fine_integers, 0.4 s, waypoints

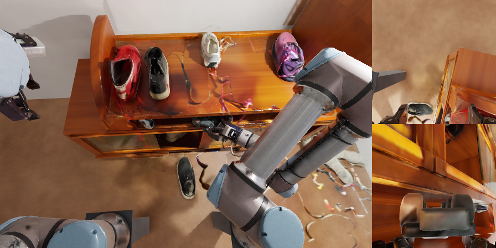R 461 -159 574, 63 75 -22, -77 64 0, 72. L 340 351 991, -1 4 -100, 98 21 0, 87. Camera 66 -3 1420, 41 -5 -91, -7 -100 2
46124,-15864,57367,-7747,16617,6223,7192,34029,35096,99067,-19504,-24224,-355,8669

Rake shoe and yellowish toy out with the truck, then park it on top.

45214,-19260,57548,-7754,16546,6331,3216,34035,35097,99073,-19508,-24218,-328,8760
